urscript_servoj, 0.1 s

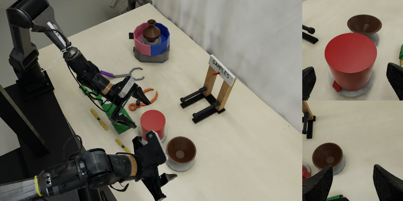R joints -6 37 -23 -2 33 4, 211 -336 218, 72 -13 -68, -17 -98 0, 56. L joints -55 112 -45 4 -33 -1, 265 -95 106, 47 -72 -50, -84 -54 0, 100. Camera 48 -518 870, 30 48 -82, 85 -52 1
servoj([-0.1126, 0.6445, -0.4074, -0.0304, 0.5775, 0.0653]) # right
rq_move(112) # right
servoj([-0.9571, 1.9578, -0.7880, 0.0627, -0.5824, -0.0167]) # left
rq_move(0) # left

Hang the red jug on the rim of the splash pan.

servoj([-0.0965, 0.6414, -0.3949, -0.0427, 0.5625, 0.0843]) # right
rq_move(109) # right
servoj([-0.9620, 1.9617, -0.7956, 0.0561, -0.5898, -0.0104]) # left
